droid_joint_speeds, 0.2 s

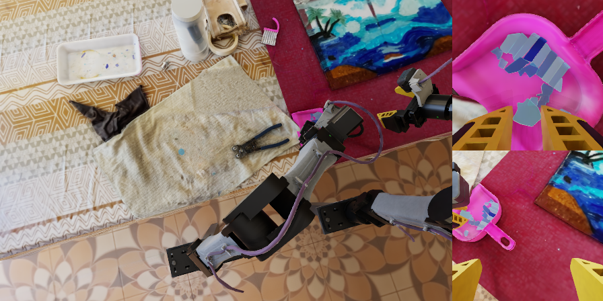R joints -46 87 65 -63 -38 -81, 263 -358 142, 50 37 -78, 60 -80 0, 84. L joints -61 120 83 -28 -7 -17, 252 -182 27, 30 -30 -90, -68 -73 2, 23. Camera 129 131 802, 18 -5 -98, -26 -97 0

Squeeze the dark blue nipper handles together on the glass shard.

[0.02, -0.01, -0.02, 0.02, 0.00, 0.01, 0.09, -0.01, 0.03, -0.04, 0.08, -0.02, -0.01, 0.82]
